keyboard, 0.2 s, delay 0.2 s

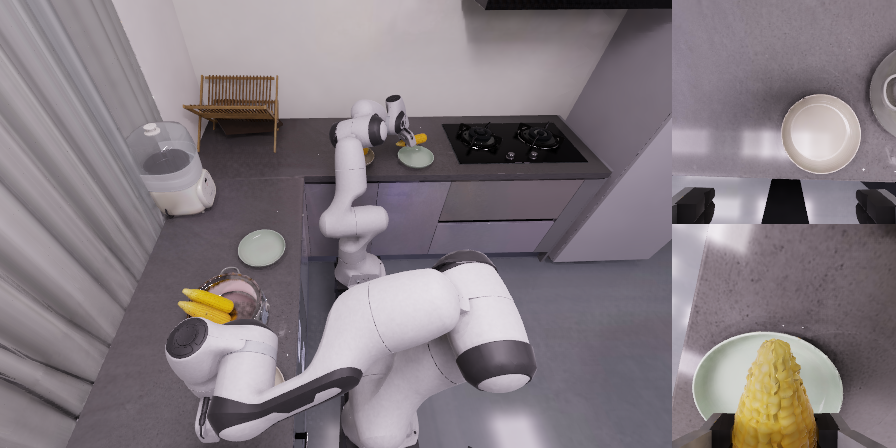R 362 990 1500, 35 93 15, -43 2 90, 39. L -246 796 219, -2 100 -2, -5 2 100, 78. Camera 1119, 0 74 68, 100 0 0

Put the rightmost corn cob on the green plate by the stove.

R> d1 f26 w2 x39
